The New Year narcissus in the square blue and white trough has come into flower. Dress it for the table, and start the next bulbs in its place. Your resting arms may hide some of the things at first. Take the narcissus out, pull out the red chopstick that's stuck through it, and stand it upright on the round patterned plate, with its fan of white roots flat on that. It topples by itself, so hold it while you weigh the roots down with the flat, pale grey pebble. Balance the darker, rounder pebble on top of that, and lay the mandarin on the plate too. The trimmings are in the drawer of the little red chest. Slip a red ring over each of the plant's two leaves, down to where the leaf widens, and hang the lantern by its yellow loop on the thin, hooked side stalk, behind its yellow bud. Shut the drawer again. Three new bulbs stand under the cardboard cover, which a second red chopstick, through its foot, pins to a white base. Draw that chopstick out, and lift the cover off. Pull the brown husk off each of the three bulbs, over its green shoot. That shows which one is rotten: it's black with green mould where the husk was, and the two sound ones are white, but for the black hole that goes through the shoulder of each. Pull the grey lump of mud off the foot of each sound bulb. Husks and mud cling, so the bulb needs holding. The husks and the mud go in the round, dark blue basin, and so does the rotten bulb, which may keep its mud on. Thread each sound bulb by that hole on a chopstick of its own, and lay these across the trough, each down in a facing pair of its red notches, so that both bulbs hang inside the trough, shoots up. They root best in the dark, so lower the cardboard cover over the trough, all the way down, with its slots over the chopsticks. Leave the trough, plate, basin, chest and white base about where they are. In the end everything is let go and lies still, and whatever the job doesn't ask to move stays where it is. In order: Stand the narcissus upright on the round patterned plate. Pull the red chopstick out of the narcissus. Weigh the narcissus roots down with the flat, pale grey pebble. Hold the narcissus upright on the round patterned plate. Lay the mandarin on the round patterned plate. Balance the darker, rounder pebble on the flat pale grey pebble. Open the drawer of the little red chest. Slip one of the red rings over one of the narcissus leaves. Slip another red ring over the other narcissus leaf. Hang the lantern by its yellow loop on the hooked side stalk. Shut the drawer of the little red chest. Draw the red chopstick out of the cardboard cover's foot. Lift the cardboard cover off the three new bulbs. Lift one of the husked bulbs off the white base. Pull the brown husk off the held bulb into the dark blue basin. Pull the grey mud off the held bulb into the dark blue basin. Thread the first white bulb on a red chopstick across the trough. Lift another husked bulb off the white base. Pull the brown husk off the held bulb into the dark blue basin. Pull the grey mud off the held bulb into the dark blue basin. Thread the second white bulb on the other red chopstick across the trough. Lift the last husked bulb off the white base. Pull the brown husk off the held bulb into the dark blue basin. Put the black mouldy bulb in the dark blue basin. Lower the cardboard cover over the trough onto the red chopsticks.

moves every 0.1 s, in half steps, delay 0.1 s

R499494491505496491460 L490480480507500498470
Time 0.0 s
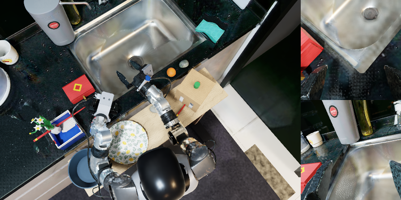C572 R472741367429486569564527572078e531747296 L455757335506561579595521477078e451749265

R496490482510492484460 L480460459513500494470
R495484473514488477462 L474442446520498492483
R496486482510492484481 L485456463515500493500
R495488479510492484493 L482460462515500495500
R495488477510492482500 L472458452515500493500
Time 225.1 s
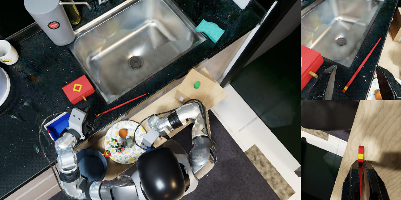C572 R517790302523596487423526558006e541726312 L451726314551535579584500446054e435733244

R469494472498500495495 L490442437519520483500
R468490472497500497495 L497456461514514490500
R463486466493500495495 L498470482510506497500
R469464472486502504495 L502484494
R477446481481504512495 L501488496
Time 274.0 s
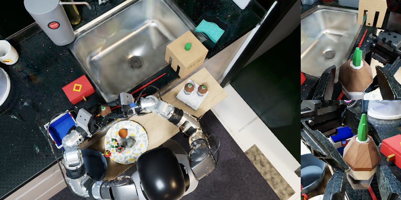C572 R455737316401508487487500599038e541743303 L460730318561524576578499438054e438741247

R499490502
R499490502
R499490502
R499490502
R497490501
R497490501 L498496499
R499490502 L498488499
R500492500 L499490497
R498494499 L499494497
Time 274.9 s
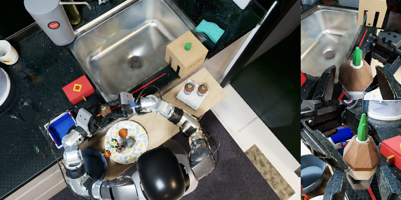C572 R455736316401507486486500599038e541742303 L460730318560525576578498438054e438741248

L499496497
L499494497
L501496498
L500496500
L500496500
L501496498
L501496498
L501496498
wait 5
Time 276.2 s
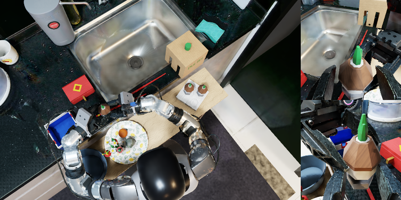C572 R455736316401506486486500599038e541742304 L460729318560525576578498438054e438740248

hold
L499498502
L499496502
hold
hold
L501498503502500501460
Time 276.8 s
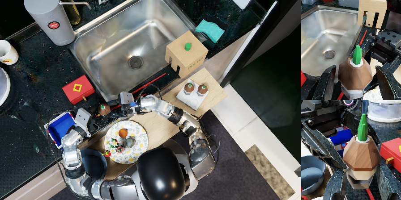C572 R455735316401506486486499599038e541742304 L459729318561525576578498438054e438740248

L501498503501500503460
L502496501501500503460
L502498501502500501460
L502496501502500501460
L502496501
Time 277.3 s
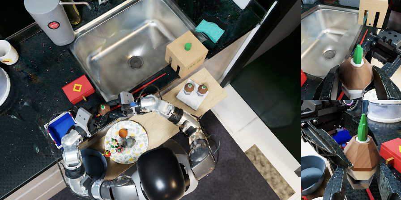C572 R455735316401506486486499599038e541742304 L459729318560525576579498438043e438740248

hold
L502496501
L502496501
L502496501
L502496501
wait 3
L502484501
L502472501
L501450498
L499436497
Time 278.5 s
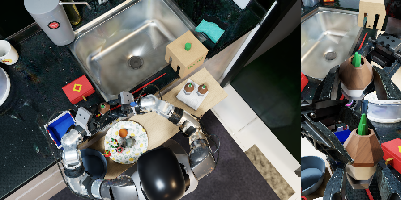C572 R455735316401505486486499599038e541742304 L460724318561524575578500437043e437737251

L494426500
L493426502494498498490
L493462502492498497490
L491496501491496497490
L493512502492496497490
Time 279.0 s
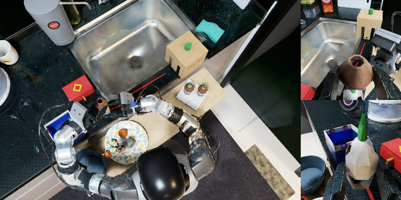C572 R455735316401506486486500599038e541742303 L461710318562524575577500437043e435727256

L493508502
L492504504
L492504504
L492504504
L492504504
L492504504
L492504504
L492504504
L495504502
L496502501
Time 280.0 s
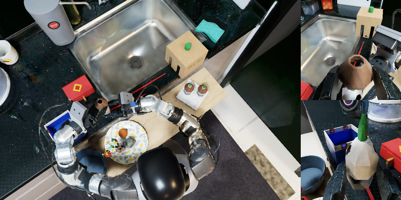C572 R455735316401506486486500599038e541742303 L460710318561525575578498437043e434727255

hold
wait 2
L483512477
L467520455498496499490
L458520439501494498490
L477500458506498500490
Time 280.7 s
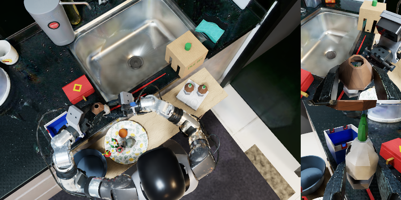C572 R455735316401506486486500599038e541742303 L455716312559528576580494440043e434730248

L483512462506496500490
L482530460504492501490
L475550451497486501490
L480526466503488503490
L479522463502492507490
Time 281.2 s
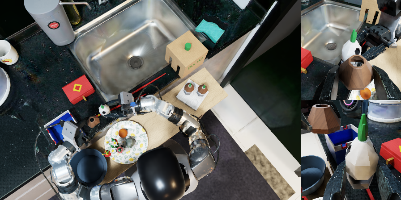C572 R455735316401506486486500599038e541742303 L451724303555528579583492445043e437736236

L475534455499494510490
L470548447494492511490
L479528463499494510490
R501488498500492500490 L477526462497494514490
R499474497501484498490 L476536453492496516490
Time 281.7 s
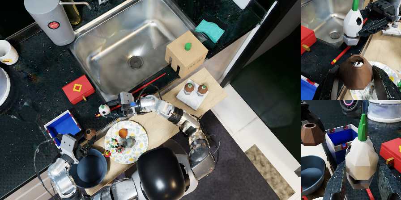C572 R455735316401506485485499599038e540741304 L446732294550534579585494449043e441740226

R498464499499478497490 L471552443486494516490
R499472502497484497490 L478532459492496516490
R501474503497484497490 L480536461490496516490
R502468501497480497490 L479546457487496514490e524486455
R501460503497478497490 L475560449482496515490e529482449
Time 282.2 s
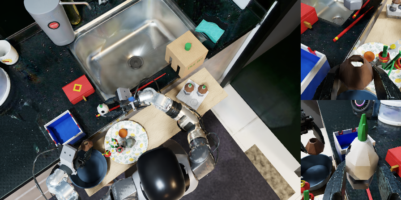C572 R455729315405509470470499595038e538735308 L442744283544547577588496452043e446740217

R501470504496484499490 L481538464489498513490
R501484504496494501490 L483542471489500513490
R501492504 L487558466483502513490
R500490500 L489576460476504513490
R500490500 L492556470482504509490e510478478
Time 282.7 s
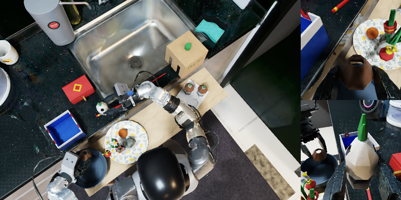C572 R455726315407510464464501593038e536731310 L438755276540559571588498452043e450738211

R500490500 L495560479484504509490e506480483
R500492500 L498570487485504507490
R499492502 L501576490487504506490
R499492502 L498574489487502506490
R499492502 L501562492492500504490
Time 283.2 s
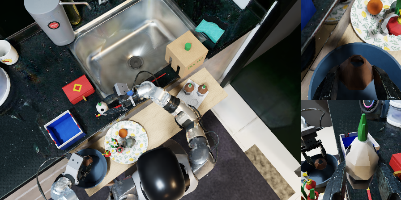C572 R455726315407510464464501593038e536731310 L438770273539568563586497450043e451737209

R500492500 L501552492
R500492500 L501534492
R500492500 L500528494
R500492500 L502526494
R500494500 L502526494
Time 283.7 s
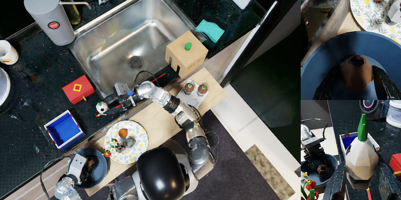C572 R455726315407509464464501593038e536731310 L438778273538569562587497450043e452740210

R500494500 L500522494
R500494500 L500520494
R500494500 L502520494
R500494500 L502522494
R500494500 L502518494
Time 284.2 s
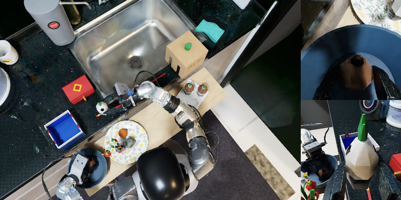C572 R455726315407509464464501593038e536731310 L438782273538569562587497450043e452741211

R500496500 L502510494
L502506494
L501502496499502502514
L501502496499502502510
L502502494498500499507
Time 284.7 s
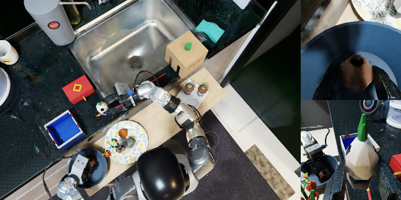C572 R455725315407509464464501593038e536731310 L438783273538569562586498450052e453742211

L502502494
L500502494
L500502494
L500502494
L501502496
